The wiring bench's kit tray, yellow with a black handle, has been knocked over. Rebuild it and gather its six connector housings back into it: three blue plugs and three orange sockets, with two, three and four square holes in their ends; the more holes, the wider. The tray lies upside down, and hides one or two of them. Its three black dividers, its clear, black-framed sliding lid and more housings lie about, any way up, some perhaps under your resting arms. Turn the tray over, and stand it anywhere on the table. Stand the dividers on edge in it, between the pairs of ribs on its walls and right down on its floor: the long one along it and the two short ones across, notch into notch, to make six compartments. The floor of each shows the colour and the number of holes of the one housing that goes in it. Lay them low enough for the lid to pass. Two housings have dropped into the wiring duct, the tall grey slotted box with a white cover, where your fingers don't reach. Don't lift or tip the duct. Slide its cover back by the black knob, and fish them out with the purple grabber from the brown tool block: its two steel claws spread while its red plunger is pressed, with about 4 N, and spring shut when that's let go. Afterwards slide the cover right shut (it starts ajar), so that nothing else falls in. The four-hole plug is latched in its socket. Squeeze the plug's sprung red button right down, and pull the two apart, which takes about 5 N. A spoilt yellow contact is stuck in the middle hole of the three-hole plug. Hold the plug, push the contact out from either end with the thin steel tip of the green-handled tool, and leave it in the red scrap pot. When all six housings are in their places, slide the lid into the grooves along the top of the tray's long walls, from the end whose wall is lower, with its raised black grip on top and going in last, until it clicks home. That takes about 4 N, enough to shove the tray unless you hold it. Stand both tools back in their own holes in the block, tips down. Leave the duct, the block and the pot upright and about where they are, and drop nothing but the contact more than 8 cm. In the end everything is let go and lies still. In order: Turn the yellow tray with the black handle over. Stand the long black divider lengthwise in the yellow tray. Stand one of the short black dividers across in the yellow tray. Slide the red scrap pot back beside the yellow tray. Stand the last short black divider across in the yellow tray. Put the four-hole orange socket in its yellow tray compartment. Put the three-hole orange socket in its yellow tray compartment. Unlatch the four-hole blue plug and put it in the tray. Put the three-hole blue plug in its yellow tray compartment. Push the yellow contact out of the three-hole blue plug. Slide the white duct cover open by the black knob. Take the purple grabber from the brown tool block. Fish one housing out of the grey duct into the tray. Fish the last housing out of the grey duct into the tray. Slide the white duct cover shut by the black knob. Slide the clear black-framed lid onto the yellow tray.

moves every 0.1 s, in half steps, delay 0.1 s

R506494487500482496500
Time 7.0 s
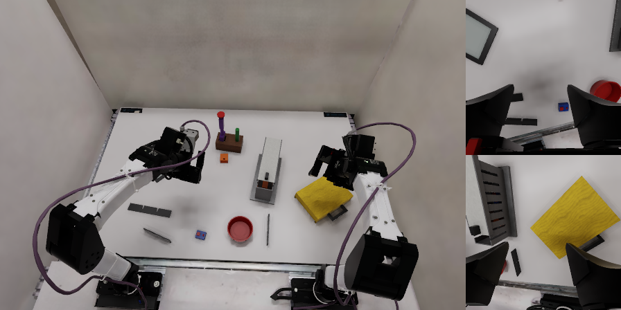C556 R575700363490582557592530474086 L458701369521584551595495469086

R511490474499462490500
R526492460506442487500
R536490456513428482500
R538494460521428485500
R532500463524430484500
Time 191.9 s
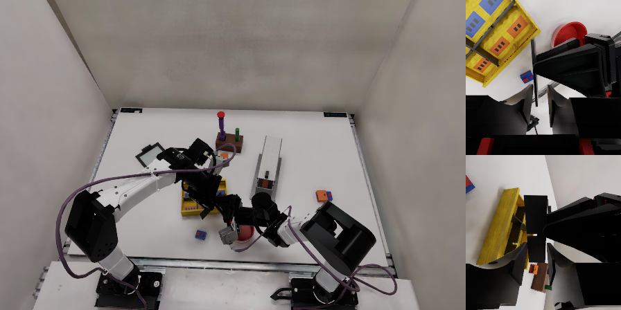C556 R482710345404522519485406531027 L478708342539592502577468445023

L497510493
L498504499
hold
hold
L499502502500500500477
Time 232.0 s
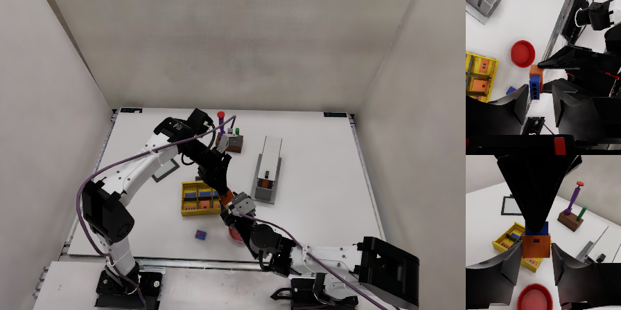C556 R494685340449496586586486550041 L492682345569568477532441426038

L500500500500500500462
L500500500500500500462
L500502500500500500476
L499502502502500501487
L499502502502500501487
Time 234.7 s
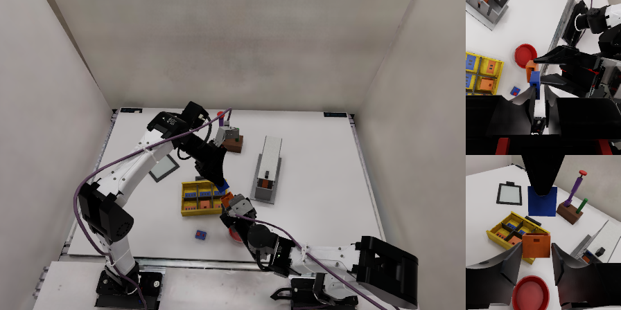C556 R495691340450503587585480550041 L491677348571568481532445423014

R513536494497500489490 L497496510
R510530495496500491490 L497496510
R508518495499500495490 L497498510
R502506497 L500502507
R503500499 L501506503
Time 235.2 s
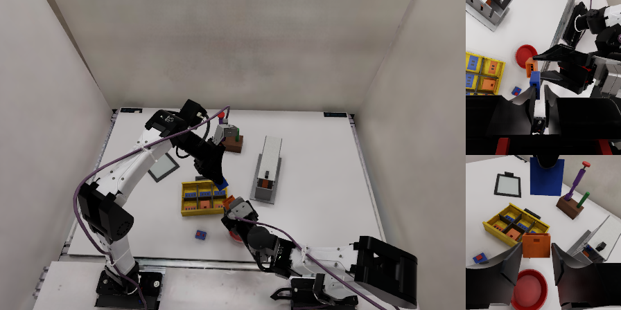C556 R496696339450507586583477550041 L491676349572567482531445423014

L503504499
R501496503
R501496503
R501496503
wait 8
R488512504483504494490 L484506516499486502490
R479526508465506488490 L469514533500474504490
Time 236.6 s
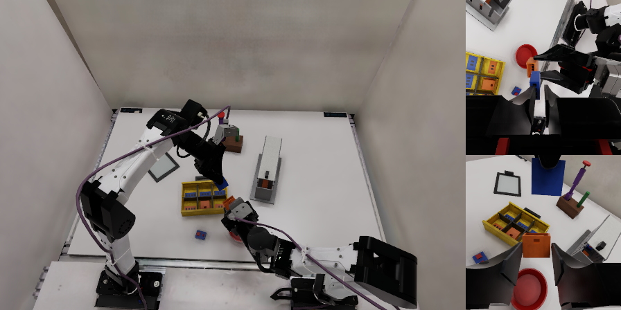C556 R496696339450507586583476550041 L491677349572567480531444423014

R452524518444512488490 L439528554496456507490
R436522525431520491490 L410540572496440511490
R431530529428524492490 L390544581494430513490
R434542524428524492490 L385544587497426512490
R457554514436524490490 L385546587497424512490
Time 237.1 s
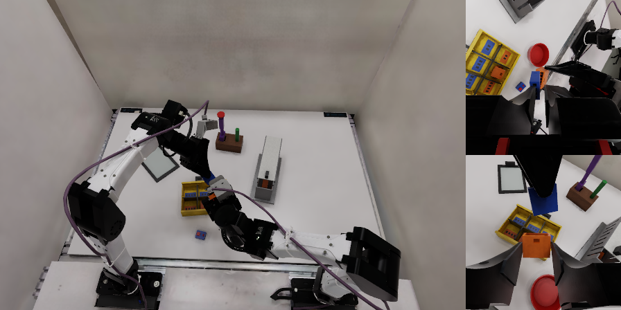C556 R483693345458530585588489547041 L478682359573569496552441438014

R471552506445522490490 L385550587496422511490
R478552501446528489490 L384552589496420511490
R476550502444536488490 L384550589497420510490
R458558512442546488490 L381550589498420508490
R451572515438552486490 L379546588499418506490
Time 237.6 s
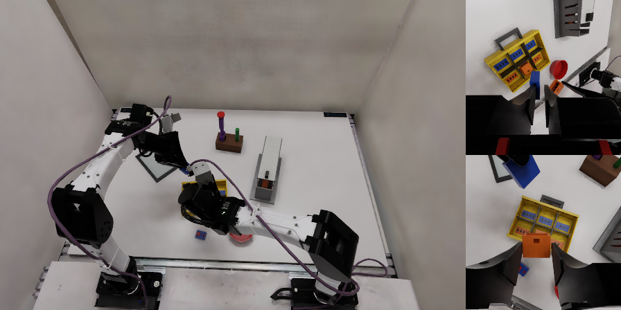C556 R471699350472556578594498535041 L456691373565573523576441473014

R453596516444550488490 L377546587499418506490
R461610514452548487490 L377544587500418504490
R486600503466536491490 L383544581498422503490
R496578500478524494490 L388548577499426502490
R514554492486514496490 L408550559496440502490
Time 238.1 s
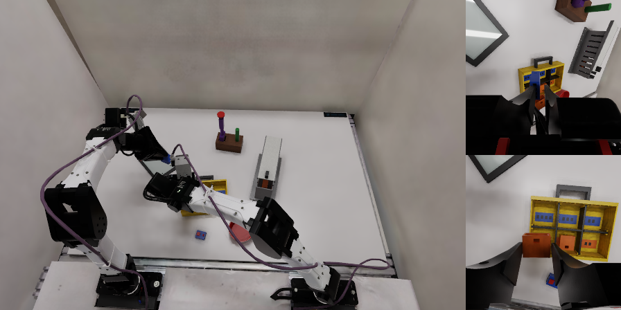C556 R456716357492574567599501511041 L435697387549574546580441511014

R513536494492508498490 L425554543493452503490
R512520496494506499490 L452546525493468503490
R514520497494506499490 L468536514495478504490
R514516497495506497490 L477530507497486505490
R514516497495504497490 L481528505499488506490
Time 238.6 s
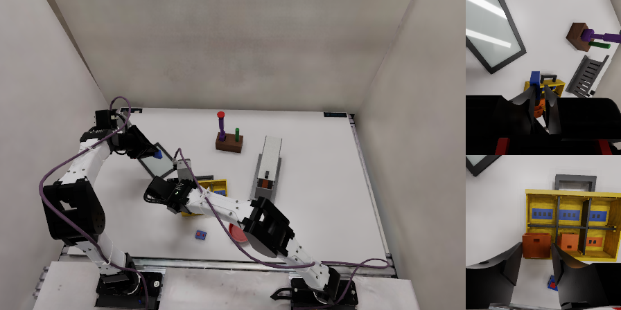C556 R456721356494576565600501508041 L426701393540574554575440528014

R514514497495504497490 L481528505499490506490
R514514497495504497490 L482528503497490505490
R514512497495504497490 L483524501497492505490
R512510496495502497490 L486514503500494504490
R510508495496502495490 L491508504
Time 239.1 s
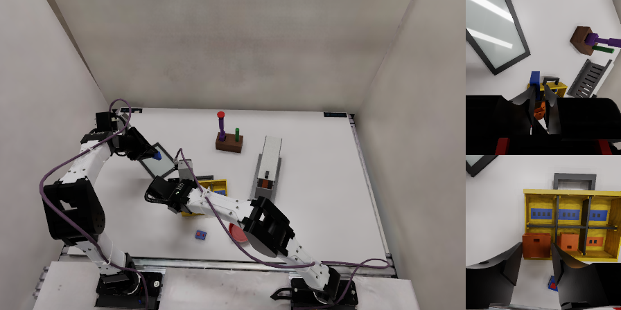C556 R457721356495576565600501506041 L425704393536576555575442531014

R509508493 L497504501
R506504494
hold
R498494499
R496492500
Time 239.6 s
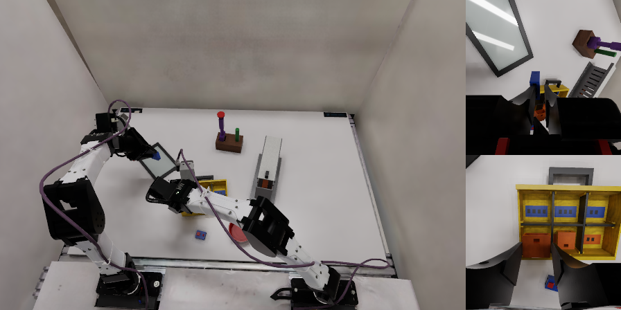C556 R459723355498578563600499505041 L424705394534576555575442532014

R495492501
R493492503
R493492503
R493492503
R495492501
R496496500
R497498501
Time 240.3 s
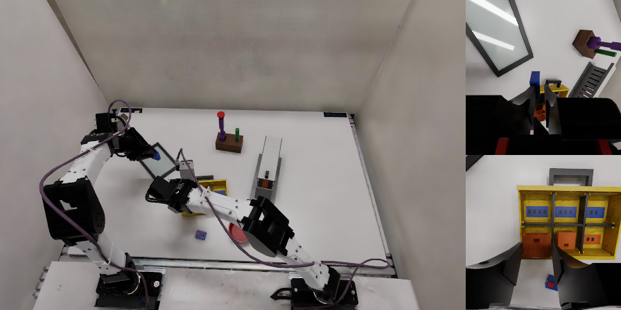C556 R458723356497578563600499505041 L424705394534576555575442532014

hold
R496504500
R492514498502498501490
R492522498
R496526500
R497530498
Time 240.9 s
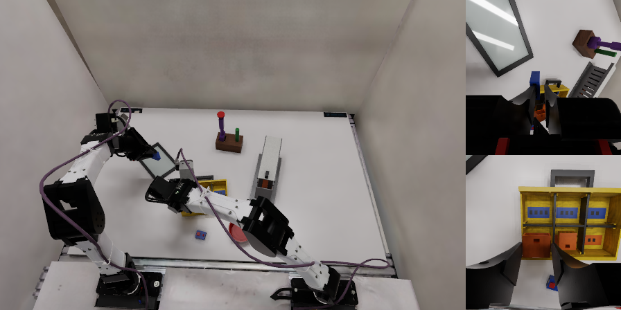C556 R457723356497577564600500505041 L424705394534576555575442532014

R500534496
R502536497
R503538495
R503534495
R503528495
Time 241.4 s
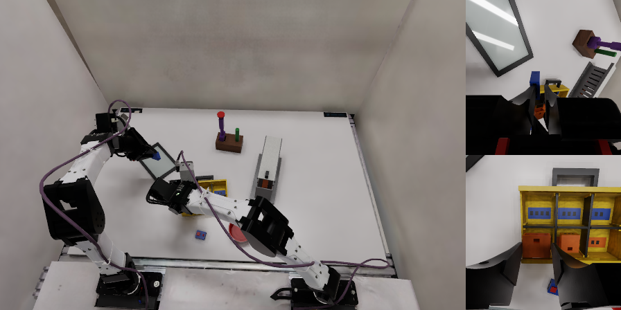C556 R457726356496577564600500505041 L424705394535576555575442532014

R500522496
R502518497
R503518495
R503516495
R499508497
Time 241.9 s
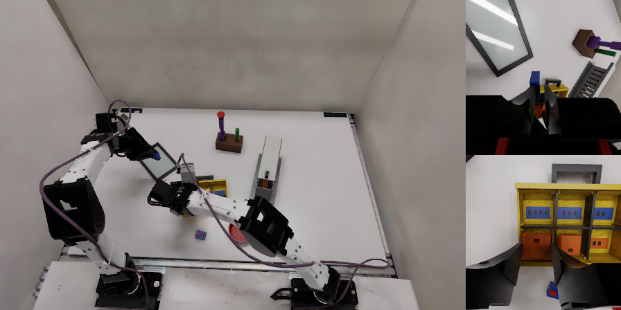C556 R458728356497577563600500505041 L424705394535576555575442532014

hold
hold
hold
hold
hold
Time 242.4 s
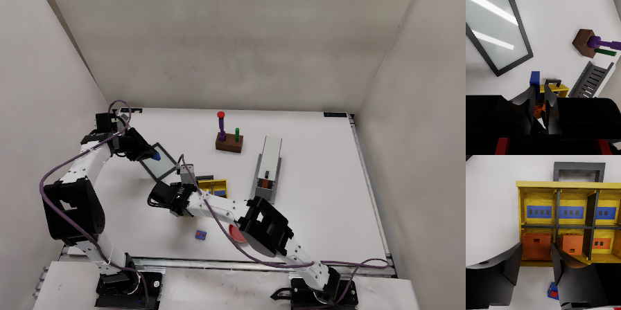C556 R457729355496577564600501506041 L424705394535576555575442532014

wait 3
R503500499499500497514
R503500499499500497510
R503500499501500498510
R502496501
R502496501
R502496501
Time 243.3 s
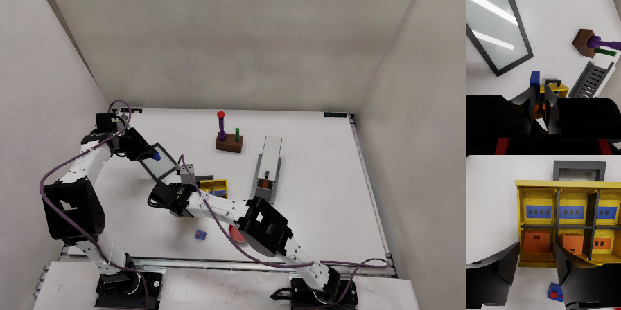C556 R457729355496577564600500506051 L424705394535576555575442532014

R502496501
R502496501
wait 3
R503478499
R504458498
R503442495497494501500
R497428493498490503500
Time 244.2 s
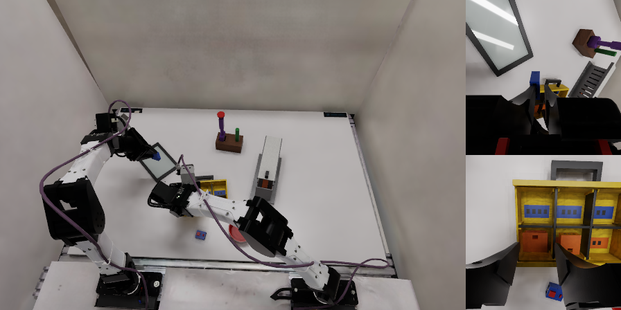C556 R458729355498577563600498506051 L424705394535576555575442532014

R493426489497480505500
R490426482493470508500
R489426472491460511500
R490432466490452513500
R494448456488440512500
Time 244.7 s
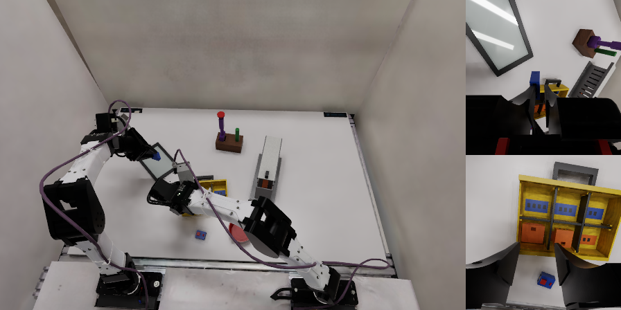C556 R460723353494580560598494519051 L424705394535576555575442532014

R491456453489430514500
R489462452491430515500
R488462453492432516500
R479458464497440521494
R478460470498446522494
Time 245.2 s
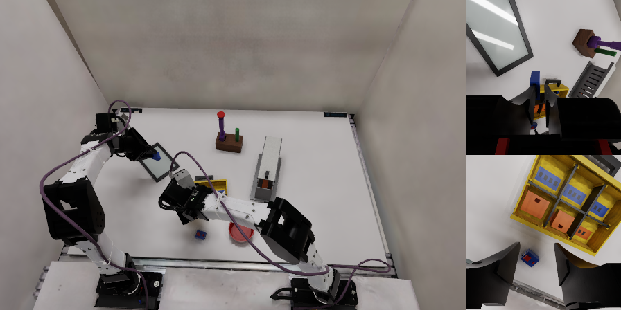C556 R464722343477585547585494552050 L424705394535576555575442532014

R476462469502442524495
R476462469505438526500
R479468462508428530500
R475468459510420534500
R476486458513420536500
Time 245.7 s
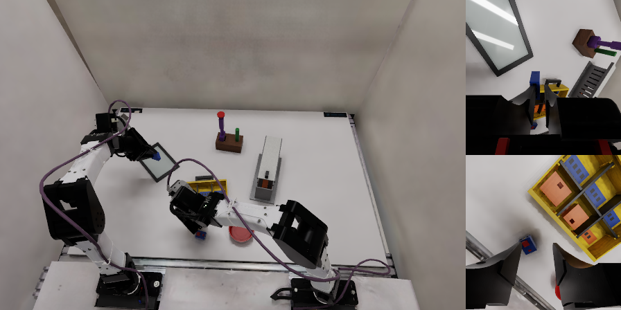C556 R466724335461585535563497578045 L424705394535576555575442532014

R477502461515424537500
R483514466512440531500
R488516474508456526500
R476490490505470526500
R469470500503482525500
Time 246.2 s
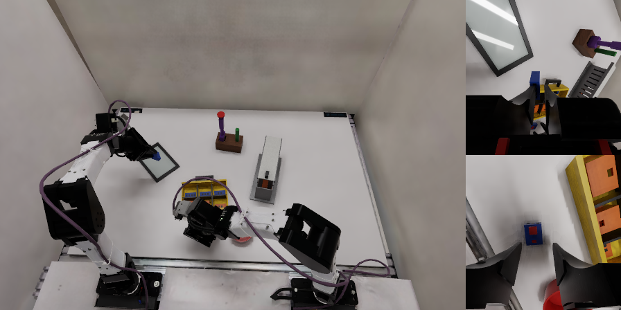C556 R471734327448583521533497594045 L424705394535576555575442532014

R465458504502488527500
R468458506502492524500
R472460504501494522500
R476462504499494521500
R480466502499496518500
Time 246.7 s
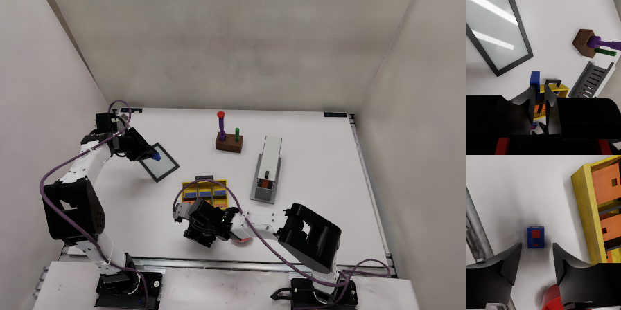C556 R469733327443580519528497596045 L424705394535576555575442532014

R486476501499496513500
R492490498499498506500
R498502496
R502506497
R504508498
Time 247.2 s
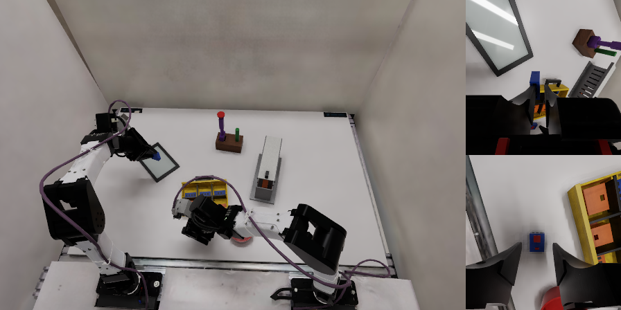C556 R466729328437575518527499596045 L424705394535576555575442532014

R503508499
R503506499
R503506499
R503506499
R503506499
R503506499
R503506499
R504506500
R504506500
R503506499
R502504501
R502504501
R501504503
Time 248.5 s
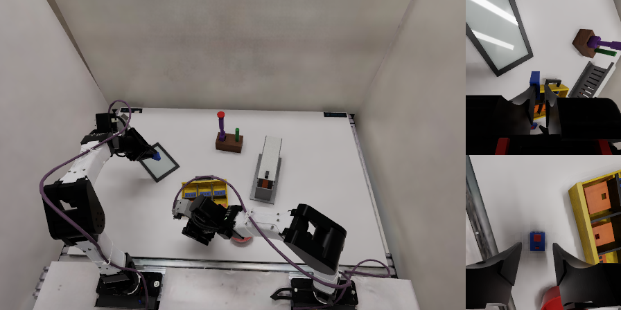C556 R467729328437576518527500596045 L424705394535576555575442532014

hold
hold
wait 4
R496508502
R495516501501500503500
R493522503
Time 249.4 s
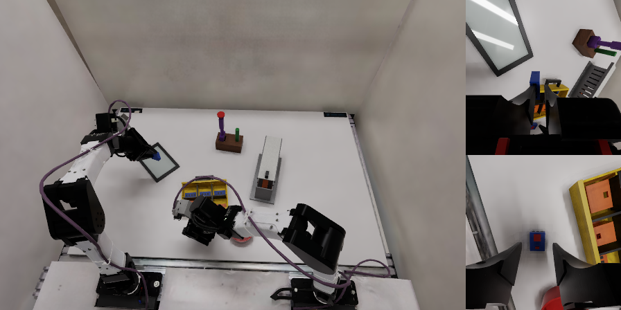C556 R467730328438577517527500596045 L424705394535576555575442532014

R493520503
R496518502
R500520500
R501522498
R501522498
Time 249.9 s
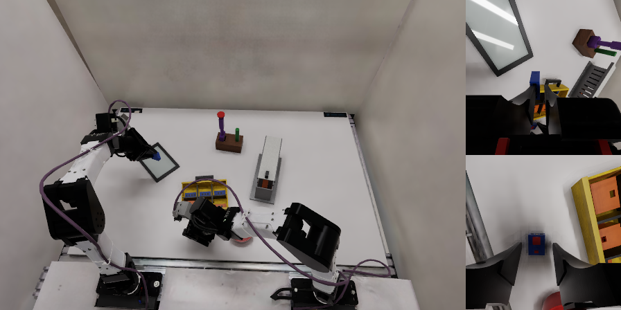C556 R467734328438577517527500596045 L424705394535576555575442532014

R500514500
R497508501
R497502501
hold
hold
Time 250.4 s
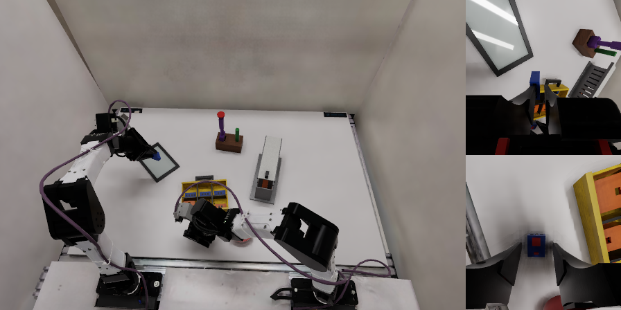C556 R467736328438576517527500596045 L424705394535576555575442532014

hold
R500502500499500502460
R497500501499500502460
R497498501500500500468
R497498501500500500475
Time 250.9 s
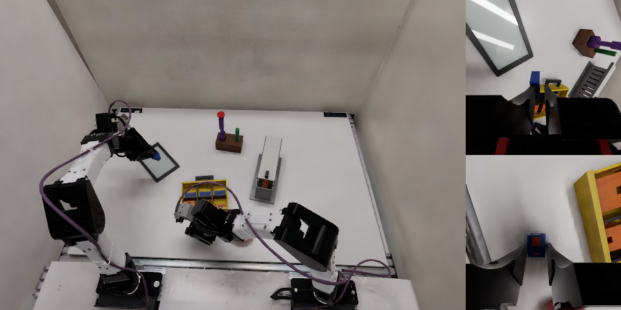C556 R467736328437576518527500596026 L424705394535576555575442532014

R499498502500500500475
R499498502500500500475
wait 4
R496476502 L526506488500508500490
R492454505501500503490 L551512473503516499490
R494426510503504507490 L579522450503524499490
R495402516510508511490 L604522436507532500490
R524394526522522522490 L612514434512536500490
R549392539532534533490 L613512437514536499490
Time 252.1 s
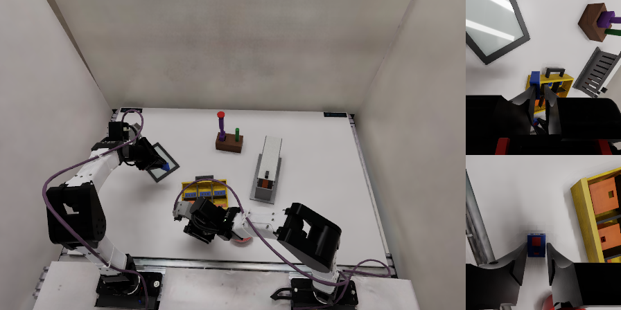C556 R467731328437575519528499596026 L435711384541578548578443527014

R592410541539548540490 L605514442513536498490
R619428546541556544490 L601518444512534500490
R625438545543558545490 L573522464512526500490
R618434545541558548490 L551526482513518498490
R591442536534546541490 L523532497510508499490
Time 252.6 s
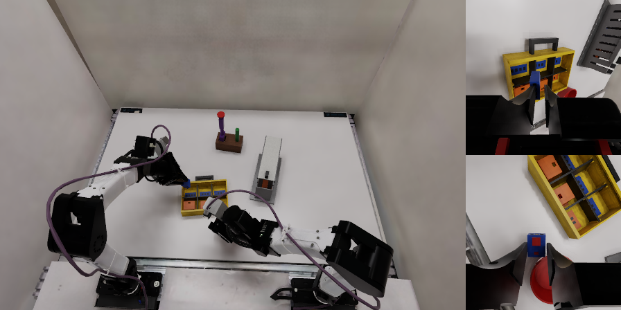C556 R488722331435558549552487585026 L454716370550577539582443508014

R571454529526536534490 L507536504507502500490
R539462521518524525490 L504524509
R519472516511514516490 L503516511
R504474512507508511490 L503510511
R502478508507506509490 L502510508
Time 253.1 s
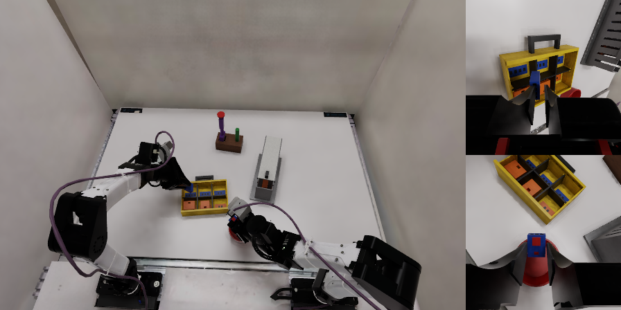C556 R499719334438543565567486573026 L456720369551576540581442505014

R502482508507506509490 L501512505
R503482507505506508490 L501512505
R503484507505504508490 L501512503
R503490502 L501508503
L500504500
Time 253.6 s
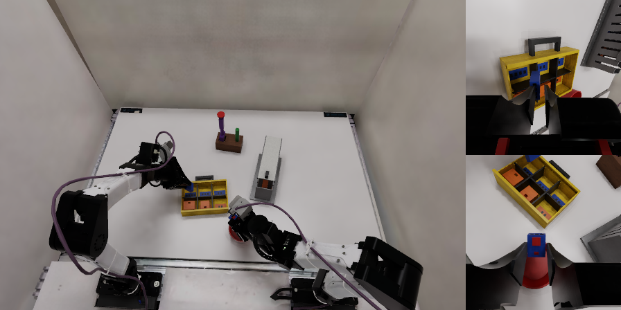C556 R499716335438540567569487571026 L456721370551576540581442505014

R503504499
R503504499
R500504500
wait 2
L501510503
L501518505503502499490
L501528505
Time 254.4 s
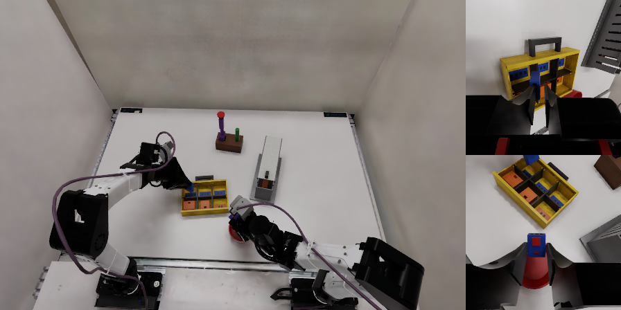C556 R499716335438539568569487571026 L456722370551576540581442505014

L501532505
L501530505
L502524508
L503516507
L503514507
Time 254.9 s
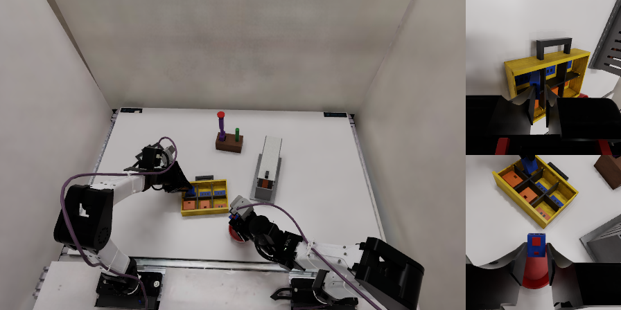C556 R499716335438539568569487571026 L456728370551576540581442505014

L505512503
L506514501500502500490
L505516499
L504512500
L501506503
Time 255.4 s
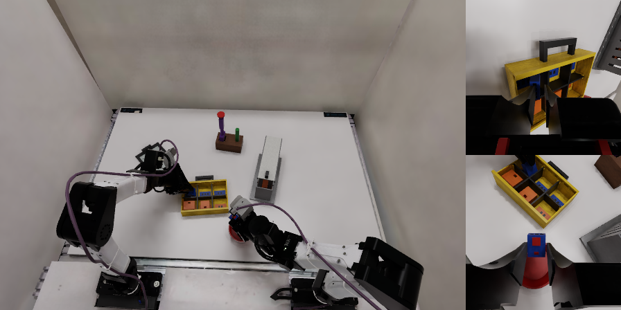C556 R499716335438539568569487571026 L457732370552576539582442505014

hold
hold
hold
hold
L500502500500500500514
L500502500500500500508
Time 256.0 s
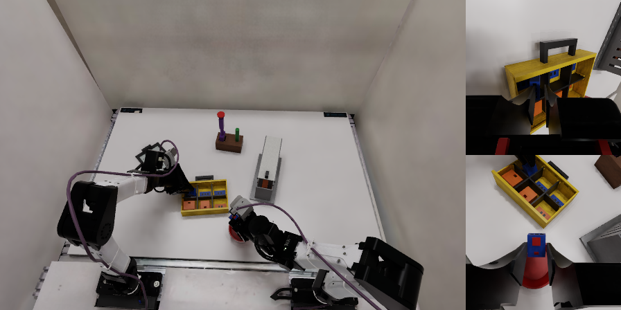C556 R499716335438539568569487571026 L457732370552576540581442504014

L500500500500500500507
hold
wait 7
L496482502501502498500
L491464507505504496500
L481450505504504498500
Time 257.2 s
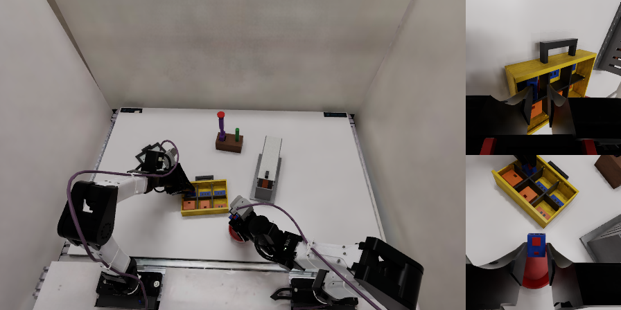C556 R499716335438539568569487571026 L457732370552576539582442504022

L475436503505506499500
L469422516513504501500
L471414529519502504500
L500422551534504513500
L525434571544506524500
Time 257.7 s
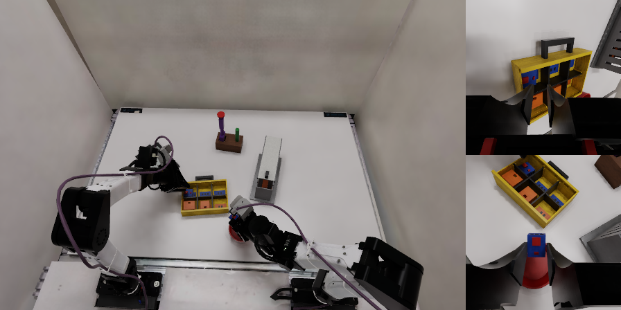C556 R499716335438539568569487571026 L453726371550576541582443503022

L555442591561506534507
L580438611574508540507
L590434629581504540509
L590434641584498539505
L588432644587492534508
